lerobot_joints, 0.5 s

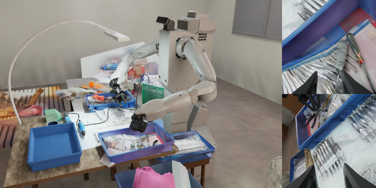R joints -58 -40 87 96 -89 -31 19, 498 90 161, -8 87 -49, 73 -28 -62, 41. L joints 27 65 -44 -82 11 -38 82, 479 398 91, -24 -56 -79, -79 59 -18, 34. Camera 956 1765 876, -32 -88 -34, -94 34 0
{"right_j1.pos": -57.7, "right_j2.pos": -39.8, "right_j3.pos": 86.6, "right_j4.pos": 96.0, "right_j5.pos": -88.7, "right_j6.pos": -31.4, "right_j7.pos": 19.4, "right_grip.pos": 45, "left_j1.pos": 26.7, "left_j2.pos": 64.6, "left_j3.pos": -44.1, "left_j4.pos": -81.7, "left_j5.pos": 10.5, "left_j6.pos": -38.0, "left_j7.pos": 82.4, "left_grip.pos": 38}

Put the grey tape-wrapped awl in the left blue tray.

{"right_j1.pos": -57.7, "right_j2.pos": -39.9, "right_j3.pos": 86.6, "right_j4.pos": 95.9, "right_j5.pos": -88.7, "right_j6.pos": -31.4, "right_j7.pos": 19.4, "right_grip.pos": 47, "left_j1.pos": 29.4, "left_j2.pos": 66.7, "left_j3.pos": -47.1, "left_j4.pos": -83.6, "left_j5.pos": 12.7, "left_j6.pos": -37.0, "left_j7.pos": 82.2, "left_grip.pos": 39}
